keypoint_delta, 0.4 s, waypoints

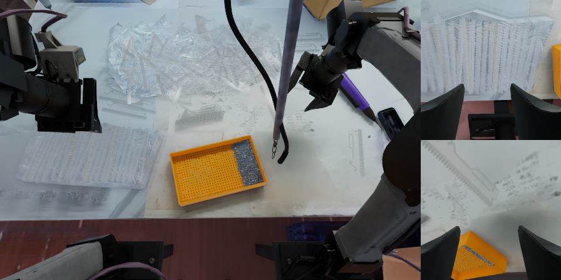R 241 522 354, -12 97 21, 85 21 -48, 70. L -272 428 221, 1 93 38, 100 0 -1, 55. Camera 622, 0 92 40, 100 0 0

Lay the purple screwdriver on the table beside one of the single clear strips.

R633497539477494490511478594 L500499500504501501495501501
